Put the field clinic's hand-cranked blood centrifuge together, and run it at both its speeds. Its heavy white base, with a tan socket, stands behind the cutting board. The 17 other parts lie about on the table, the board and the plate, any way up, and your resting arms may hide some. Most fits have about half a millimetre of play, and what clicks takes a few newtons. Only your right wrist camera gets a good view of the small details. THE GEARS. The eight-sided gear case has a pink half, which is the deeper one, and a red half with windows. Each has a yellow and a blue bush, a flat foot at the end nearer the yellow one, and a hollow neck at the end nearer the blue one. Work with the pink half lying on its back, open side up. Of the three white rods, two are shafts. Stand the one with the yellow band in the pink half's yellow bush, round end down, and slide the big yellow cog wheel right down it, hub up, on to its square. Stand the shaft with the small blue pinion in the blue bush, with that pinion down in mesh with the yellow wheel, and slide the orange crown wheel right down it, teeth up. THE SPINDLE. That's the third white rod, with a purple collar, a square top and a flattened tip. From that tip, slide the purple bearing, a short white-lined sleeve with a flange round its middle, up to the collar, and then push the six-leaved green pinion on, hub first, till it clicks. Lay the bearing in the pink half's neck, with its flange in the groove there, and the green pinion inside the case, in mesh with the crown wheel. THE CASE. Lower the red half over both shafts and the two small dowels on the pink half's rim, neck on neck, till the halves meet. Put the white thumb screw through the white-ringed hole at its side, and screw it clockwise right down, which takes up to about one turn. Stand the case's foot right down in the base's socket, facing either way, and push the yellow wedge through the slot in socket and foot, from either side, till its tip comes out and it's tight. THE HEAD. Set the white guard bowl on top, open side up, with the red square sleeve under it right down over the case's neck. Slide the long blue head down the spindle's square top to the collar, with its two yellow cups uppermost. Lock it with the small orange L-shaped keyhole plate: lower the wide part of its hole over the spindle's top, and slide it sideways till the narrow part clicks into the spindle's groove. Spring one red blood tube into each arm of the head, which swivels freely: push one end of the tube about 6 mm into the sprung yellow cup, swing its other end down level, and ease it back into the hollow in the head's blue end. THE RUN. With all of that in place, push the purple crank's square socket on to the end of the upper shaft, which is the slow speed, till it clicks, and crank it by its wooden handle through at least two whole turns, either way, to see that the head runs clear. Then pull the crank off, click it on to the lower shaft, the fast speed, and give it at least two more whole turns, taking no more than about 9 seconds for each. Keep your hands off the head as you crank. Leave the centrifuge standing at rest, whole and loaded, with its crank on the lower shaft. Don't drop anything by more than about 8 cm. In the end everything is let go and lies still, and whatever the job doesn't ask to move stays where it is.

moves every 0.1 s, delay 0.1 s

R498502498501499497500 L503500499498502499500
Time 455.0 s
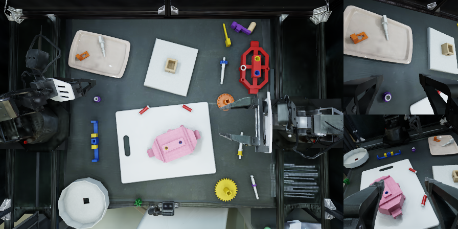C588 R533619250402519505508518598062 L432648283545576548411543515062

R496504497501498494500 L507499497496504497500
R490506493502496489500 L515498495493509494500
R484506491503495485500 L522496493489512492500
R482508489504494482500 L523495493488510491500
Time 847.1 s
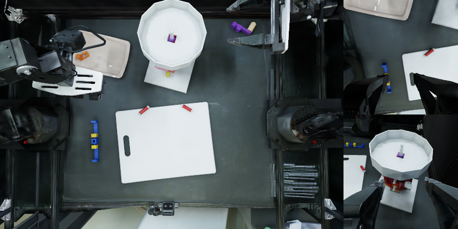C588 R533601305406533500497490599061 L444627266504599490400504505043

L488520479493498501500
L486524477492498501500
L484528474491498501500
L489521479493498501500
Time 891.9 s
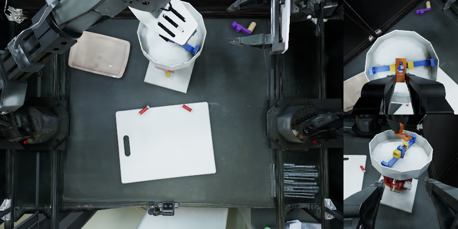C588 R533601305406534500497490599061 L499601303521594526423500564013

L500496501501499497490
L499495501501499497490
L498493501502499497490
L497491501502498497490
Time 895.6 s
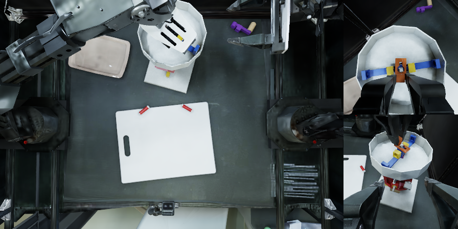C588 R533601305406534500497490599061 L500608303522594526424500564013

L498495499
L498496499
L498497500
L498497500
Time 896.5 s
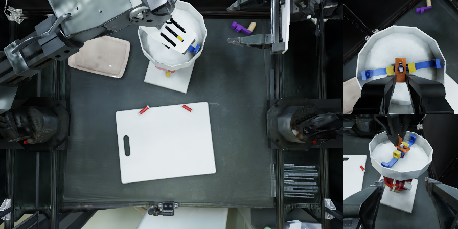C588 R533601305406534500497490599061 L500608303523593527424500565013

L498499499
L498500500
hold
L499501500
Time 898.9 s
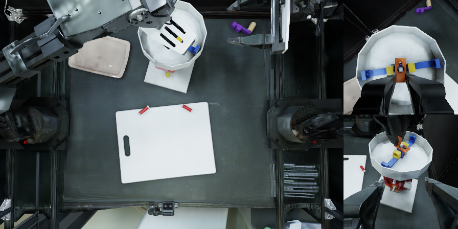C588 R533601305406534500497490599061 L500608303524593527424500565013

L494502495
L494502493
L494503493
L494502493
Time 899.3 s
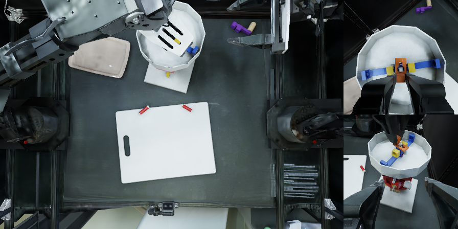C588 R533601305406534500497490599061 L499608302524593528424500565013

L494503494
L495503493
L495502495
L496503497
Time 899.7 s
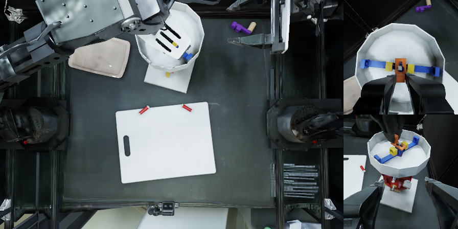C588 R533601305406534500497490599061 L498608301524593528424500565013

L498502499
L500502500
L500502500
L499503500
L499502500
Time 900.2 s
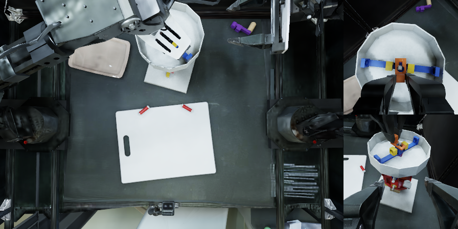C588 R533601305406534500497490599061 L498608301524593528424500565013

L499503500
L499503500
L499503500
L499503500
L499502500
L499502500
L499503500
L499502500
L499502500
L499503500
L498503499
L498503499
L497503497
L496502496
L495502494
L494503493
L494503492
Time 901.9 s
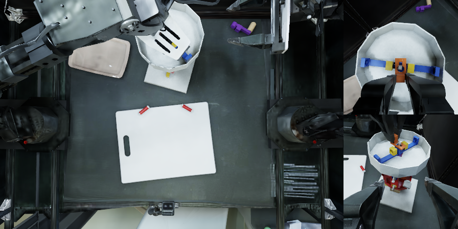C588 R533601305406534500497490599061 L497608301524593528424500564013

L493503492
L495503492
L497502494
L500502498
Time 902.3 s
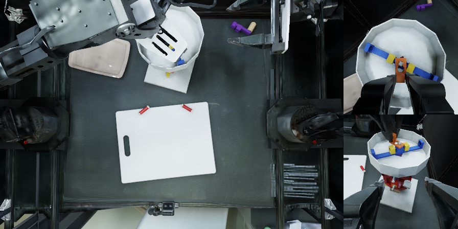C588 R533601305406534500497490599061 L496608299524593528423500564013

L501502500
L502502501
L503502502
L502501501
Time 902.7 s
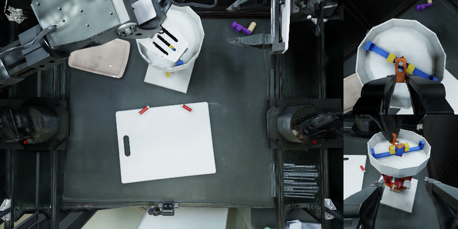C588 R533601305406534500497490599061 L496609300523593528423500564013

L501502501
hold
L499502501
L499502501
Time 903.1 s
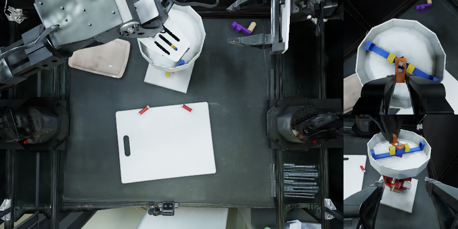C588 R533601305406534500497490599061 L497609300523593528423500564013

L499503501
L500503500
L500503500
L500503500
L499502501
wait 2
L500503500
R500499499502498500500 L500503501
R500497498505495499500 L501503502
R499495496510491497500 L502502503499500500514
R498493495514487496500 L501501503500500500505
R497494493515485496495 L500500504500499500516
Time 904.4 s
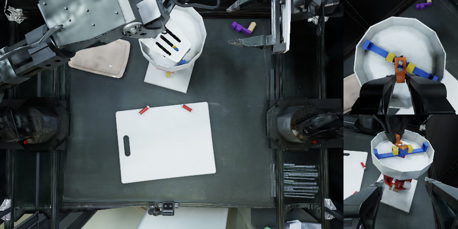C588 R533601304407536495487481597061 L497610299523594527424500565021

R497496491516483495495 L500498504500499500511
R495499489516483495494 L498489503500499499508
R494500486516483495500 L497481502
R494502484515483495495 L493471499
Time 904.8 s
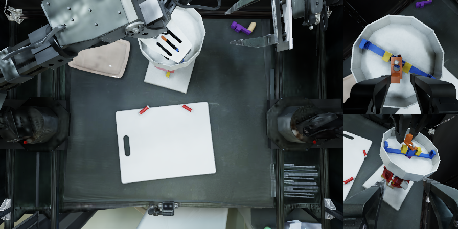C588 R533600302411543487470466589055 L497610299522594526424500565031

R494503484516482495500 L490463498
R494506484516483495495 L480469492500501499500
R493507483516483495500 L471475488499502500500
R493508484513485496495 L464487484498503500500
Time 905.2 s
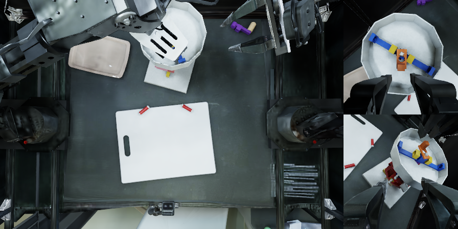C588 R532602297417552479451452573050 L493604297519595524424499565031

R494508485512487496500 L462497483498503501500
R494508486511488497500 L463504484498503501500
R494508487511488497500 L465509484498503501505
R494509487510489497500 L466511484498503501505
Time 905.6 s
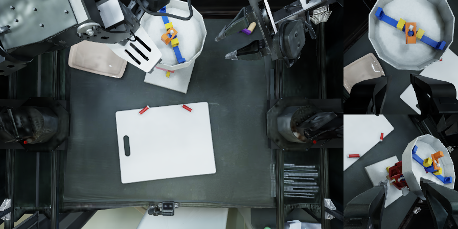C588 R530606291424560473437445555047 L479607290515597519427498568033

R494509488510489497500 L467514484498502501500
R495506491508492498500 L477508489
R495506491508492498494 L478510489499502500500
R495508490509491497494 L476514488499503500500
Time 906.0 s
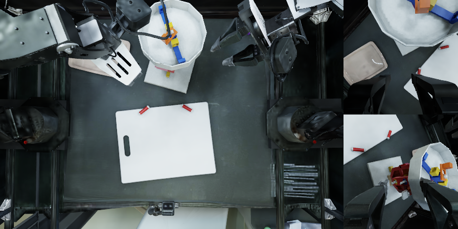C588 R529609289429564472431442544045 L471612286513598516428498570035

R494510487510490497500 L472519485498503501500
R495507490507492498500 L481512490
R496509490507492498500 L481514490499502501500
R496512489508491497500 L479519489499502501500
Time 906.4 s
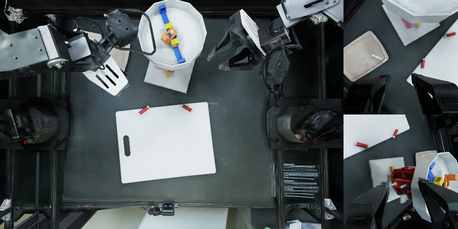C588 R528612286433569472426441531041 L463619281510599512430498572035

R495515486510490497500 L476524486498503502500
R497512487507492497500 L483516491
R497513488506492497495 L484518491498502501500
R497515487508491497495 L483523489498502501500
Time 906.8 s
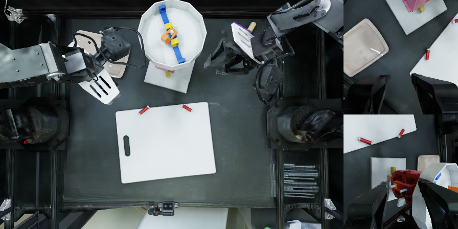C588 R527615283438573473422440517040 L455627277507599509433498574035

R496518485509489496500 L481528488497503502500
R497514487506492497500 L487520491498502501500
R498515488507492497500 L490522492498503502500
R498516488508491496500 L490528491497504503500
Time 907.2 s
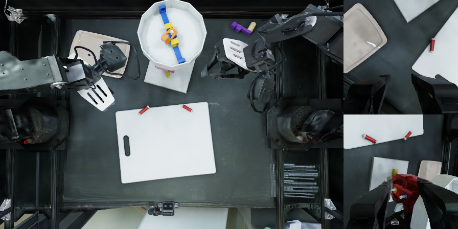C588 R526620279443578474419442502037 L449637273504600505435499576035

R497519485510489496500 L489535490496504504500
R498515488507492497500 L493526493497503503500
R498517488508491497495 L502527495497503504500
R498520487510489496495 L509531497496504505500
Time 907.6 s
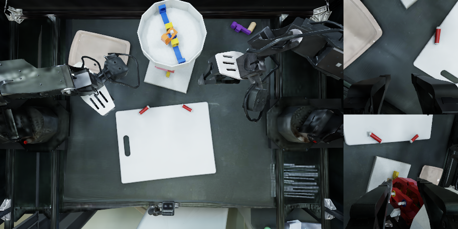C588 R525624276448582477418444489036 L447646270500600500438499579035

R497520486510489496500 L510530497496504505500
R496522483511487495500 L517523499496503504500
R497526483513486495500 L524518501497503503500
R497529482515484494500 L527512500
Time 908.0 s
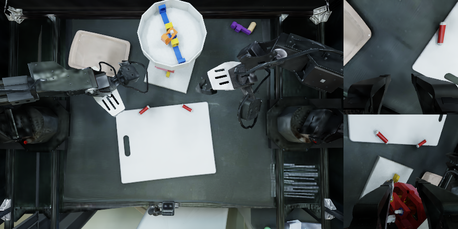C588 R523631271455587482418451469033 L451657269491599494442500582035

R497530482516483494500 L525509497
R497529484517482494500 L521506496
R497529485517482494500 L518504496
R498528487517483494500 L513500499
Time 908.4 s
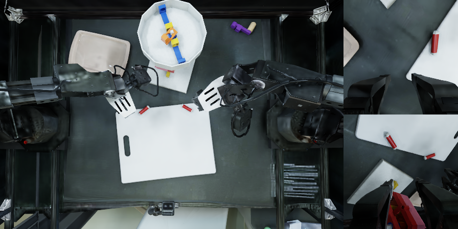C588 R522639267462592490423463448033 L456661268490599493444500583035

R498528487516483494500 L509497501
R499527488516483494500 L507496502
R499527489517482494500 L506496502
R499525492517483495500 L506496502
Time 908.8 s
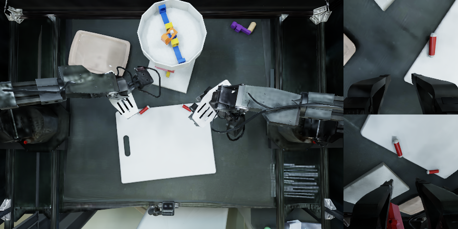C588 R521648263469595501433480428033 L457662267490599493444500583035

R500522493515484495500 L506496502
R501516495510489497500 L506496502
R501513497507492498500 L506496502
R501513499505494498500 L506496502
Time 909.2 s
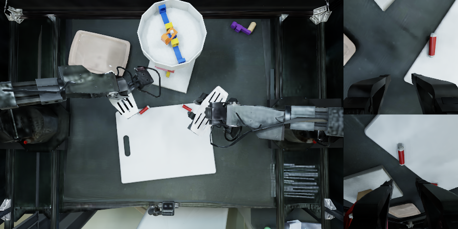C588 R520655261473596511444494417033 L457662267490599494444500583035

R500512498504495498500 L506496502
R500511498504496498500 L506496502
R501508497503496499500 L506496502
R501507498502497499500 L506496502
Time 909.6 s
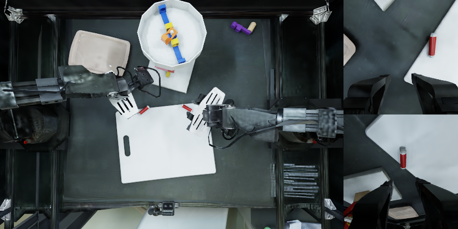C588 R519658262474595514447498415033 L457662267490599494444500583035

R501508498 L506496502
R501510499 L506496502
R501507499 L505497501
R502504499 L503498501
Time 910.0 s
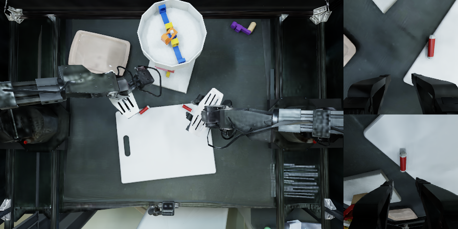C588 R519661262474595514448498414033 L458661267491599494444500583035

R503502499 L501498500
R503502499 L501498501
R503501499 L501498501
R503501499
R503501499
R503501498
R503501499
R501500499
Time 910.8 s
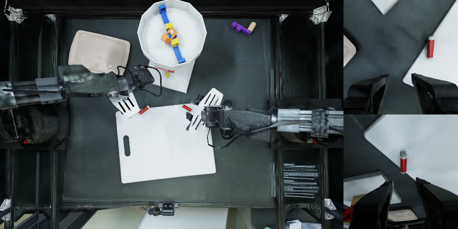C588 R519661262474596514448499414033 L458661267492599494443500582035

R501500498
hold
hold
hold
R501500498
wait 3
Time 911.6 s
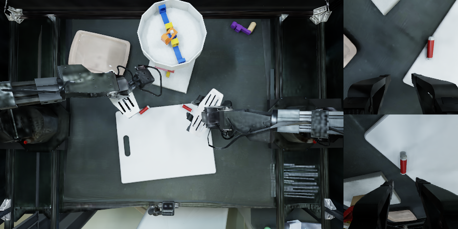C588 R519662261474596515449500414033 L458661268492600494443500582035

hold
R499503500 L505501498
R498506501 L509502496
R496515502 L518504492499500501500
R496523504500501500500 L524507490499499501500
R496524504 L528509487
